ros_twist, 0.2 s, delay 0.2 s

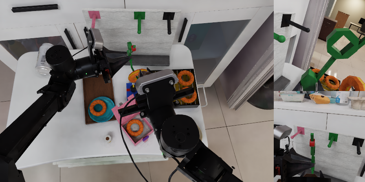R 382 -7 318, 94 32 -10, 32 -95 0, 16. L 487 43 222, 32 -95 -1, -89 -30 36, 18. Camera 158 12 761, 38 0 -93, 1 -100 0

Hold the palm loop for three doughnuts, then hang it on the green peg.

right_twist: {linear: {x: 0.001, y: -0.002, z: -0.041}, angular: {x: 0.00, y: 0.00, z: 0.00}}
right_gripper: {position: 0.000}
left_twist: {linear: {x: 0.000, y: 0.000, z: 0.000}, angular: {x: 0.00, y: 0.00, z: 0.00}}
left_gripper: {position: 0.000}
